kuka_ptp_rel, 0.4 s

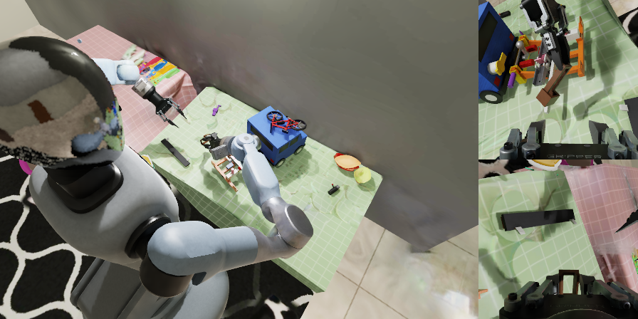R joints -7 70 -49 82 -25 21 -33, 429 213 131, 0 80 -60, 28 58 77, 23. L joints -15 -10 76 -80 -30 -40 46, 427 342 163, 21 -72 -66, -91 11 -40, 50. Camera -15 -393 1122, 41 36 -84, 67 -75 0

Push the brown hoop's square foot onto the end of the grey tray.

R: PTP_REL {A1 -2.53, A2 -2.14, A3 4.07, A4 2.91, A5 11.91, A6 -8.76, A7 -4.87}
R: GRIP(0.0)
L: PTP_REL {A1 0.10, A2 0.02, A3 -0.12, A4 0.00, A5 0.02, A6 0.02, A7 0.07}
L: GRIP(49.7)
